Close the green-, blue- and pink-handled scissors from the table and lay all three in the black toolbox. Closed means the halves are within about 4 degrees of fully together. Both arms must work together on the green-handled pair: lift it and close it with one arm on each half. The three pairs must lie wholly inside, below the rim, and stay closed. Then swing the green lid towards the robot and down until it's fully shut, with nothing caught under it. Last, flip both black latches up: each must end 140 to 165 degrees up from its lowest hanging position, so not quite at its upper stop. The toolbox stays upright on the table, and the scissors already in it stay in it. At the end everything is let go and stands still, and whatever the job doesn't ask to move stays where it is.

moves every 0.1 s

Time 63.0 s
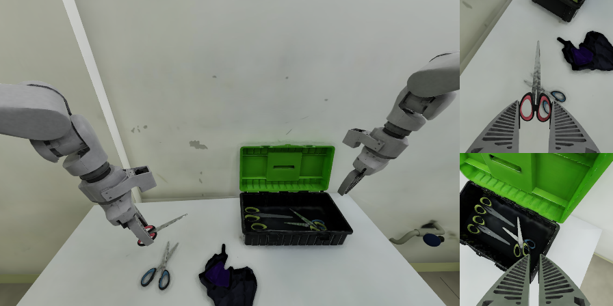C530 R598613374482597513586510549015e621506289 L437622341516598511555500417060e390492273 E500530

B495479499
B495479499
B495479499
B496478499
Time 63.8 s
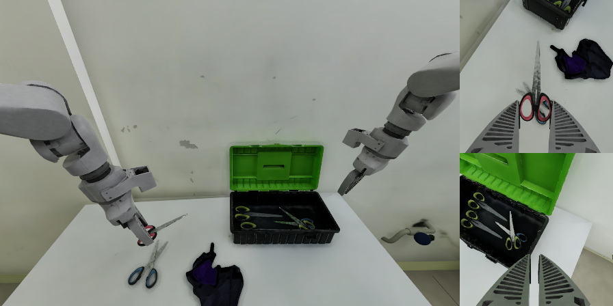C530 R599614378482597513586510550015e623507292 L439623344516598511556500417060e392493276 E500530

B495479499
B495479499
B495479499
B495479499
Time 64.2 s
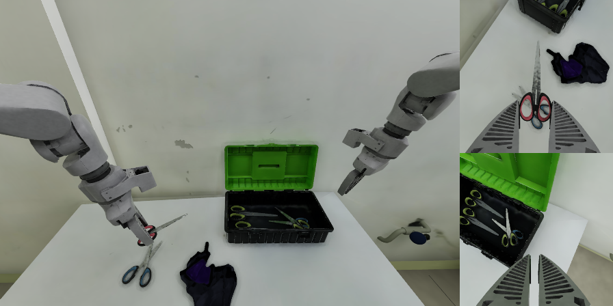C530 R600614373482597513586510550015e624507288 L440623339516598511556500417060e393493271 E500530

B495478499
B495478499
B495478499
B495478498
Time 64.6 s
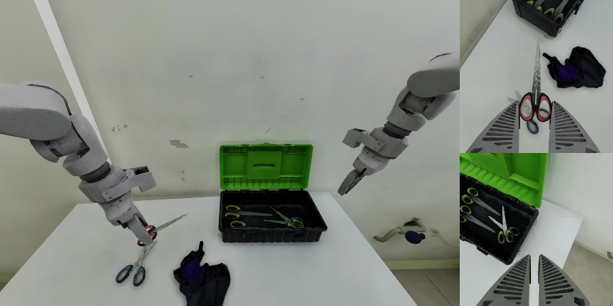C530 R596611376482597513586510549015e619504290 L435620342516598511555500417060e387489275 E500530

B495479498
B495479499
B496484499
B497488499
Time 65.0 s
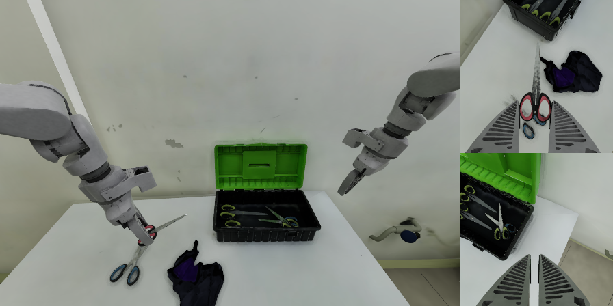C531 R602618368482597513587510549015e624511282 L441627337516598511554500416060e392496270 E500530

B498493499
hold
hold
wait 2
Le502498502
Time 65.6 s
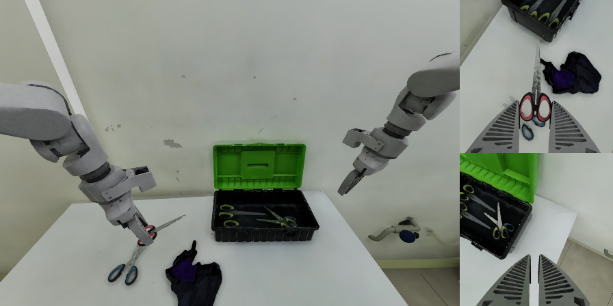C531 R601618368482597513587510549015e624511282 L440627337516598511554500416060e392496270 E500530

L499500501498500500500e506494506
L498499502496499501500e512488512
L497499503496498502500e519483518
L497499506495498503500e527478522
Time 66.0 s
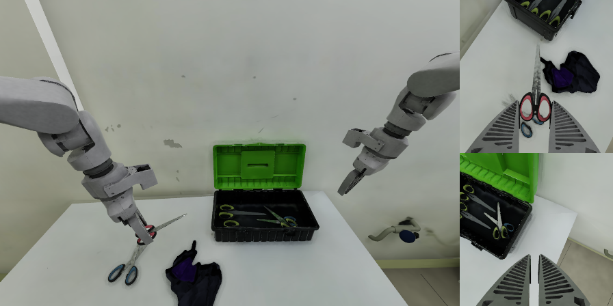C531 R601618368482597513587510549015e624511282 L440627337514599506556497417060e398491275 E500530

L498497511495497504500e534477527
L503495516495497504500e542477530
L509494522497497504500e549478531
L517494528498497503500e555481531
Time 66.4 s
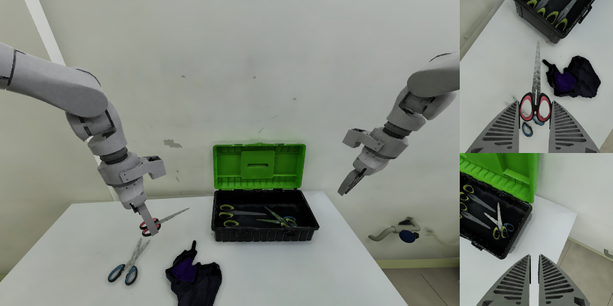C531 R601618368482597513587510549015e624511282 L443624344510599501561494421060e414483286 E500530

L524495534500498503500e561486531
L533497537501499503500e565492529
L543498538502500502500e568498526
L553500538503502501500e569504521
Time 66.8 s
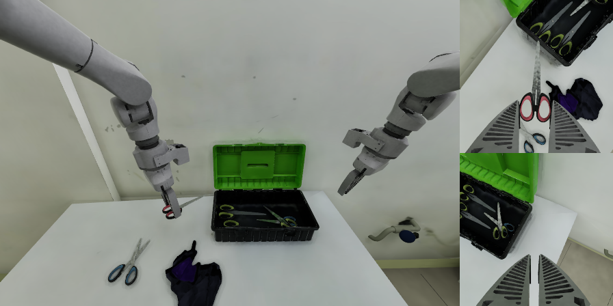C531 R601618368482597513587510549015e624511282 L459623358509600502563496423060e439480296 E500530

L561502536504503500500e567509517
L566505532504504499500e564513512
L570507527504505498500e560516507
L570508520504506497500e554517503
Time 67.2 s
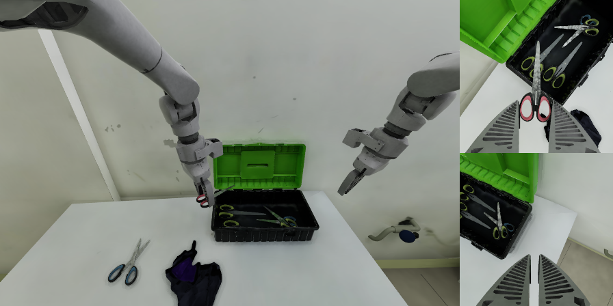C531 R601618368482597513587510549015e624511282 L485624369512599507560499420060e463485300 E500530

L564508514504506497500e546516499
L554507509503505498500e537514498
L541506506502504498500e527512498
L528504502501503498500e517507498
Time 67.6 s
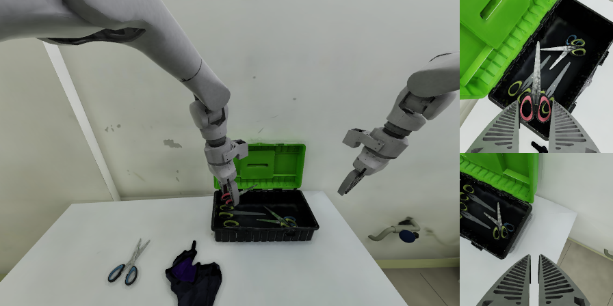C531 R601618368482597513587510549015e624511282 L504627372516598510555499417060e476490300 E500530

L513501501e508503498
L504500502
L502499503
L502499502
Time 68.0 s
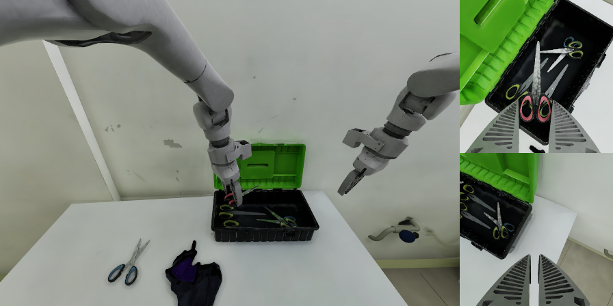C531 R601618368482597513587510549015e624511282 L506627372516598510555499416060e477490300 E500530

L501500502
L501500502
L502499501
hold
hold
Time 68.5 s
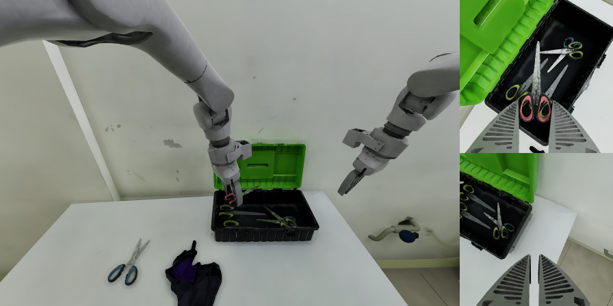C531 R601618368482597513587510549015e624511282 L507627372516598510554499416060e477491300 E500530

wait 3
L500506501
L501512501
L500516499
L500516499501499500500e486507510
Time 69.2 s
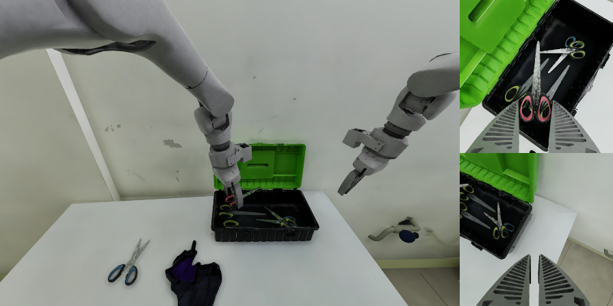C531 R601618368482597513587510549015e624511282 L507631373517598511554500416060e477493301 E500530

L500517499e484507511
L498516497
L498516497
L500515499
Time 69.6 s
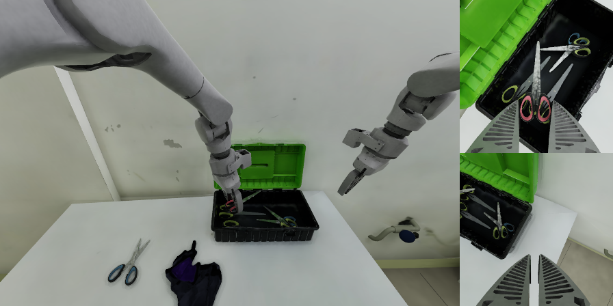C531 R601618368482597513587510549015e624511282 L507637373517598511555500417060e474496305 E500530

L501516500
L500516500e494512508
L499517500e494512508
L499514499
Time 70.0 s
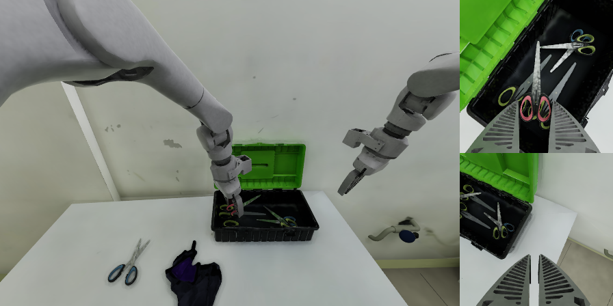C531 R601618368482597513587510549015e624511282 L508642373517598511555500417060e473499307 E500530

L499514499
L499515501
L499516501
L499516501
